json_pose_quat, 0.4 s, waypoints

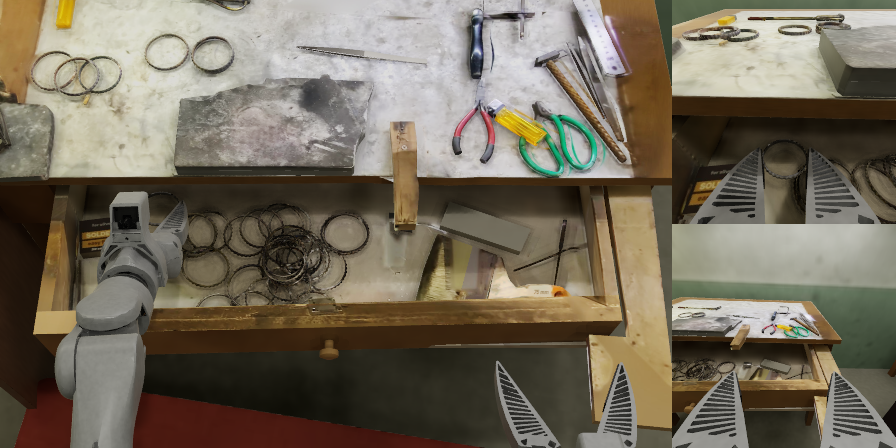R 324 -279 121, 91 -4 -42, -3 -100 3, 119. L 635 218 -94, 77 2 -64, 3 -100 0, 58. Camera 47 -35 1060, 44 0 -90, -1 -100 0
{"right": {"position": [0.324, -0.279, 0.121], "rotation": [0.022, 0.842, -0.004, 0.540], "gripper": 0.119}, "left": {"position": [0.635, 0.218, -0.094], "rotation": [0.005, -0.904, -0.012, -0.427], "gripper": 0.058}}

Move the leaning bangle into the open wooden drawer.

{"left": {"position": [0.661, 0.220, -0.107], "rotation": [0.008, -0.902, -0.008, -0.432], "gripper": 0.055}}
